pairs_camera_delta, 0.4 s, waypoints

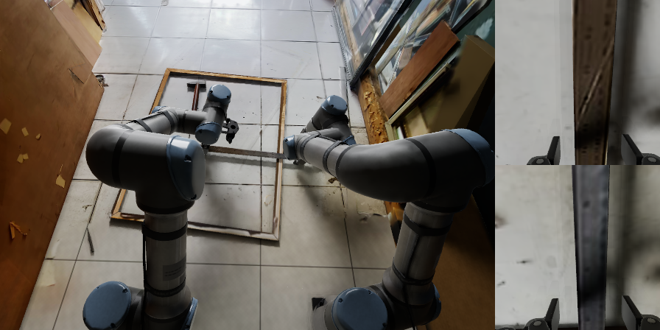R 195 -34 1214, -27 50 82, -11 83 -54, 60. L -173 -73 1230, -28 50 82, -11 83 -54, 60. Camera 1023, 2 -55 -84

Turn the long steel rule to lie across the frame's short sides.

R: position x=+0 y=+2 z=+1 rotation rx=-0.4 ry=+0.4 rz=-0.3 grip=-1 | L: position x=+0 y=+0 z=+0 rotation rx=-0.1 ry=+0.4 rz=-0.2 grip=+1
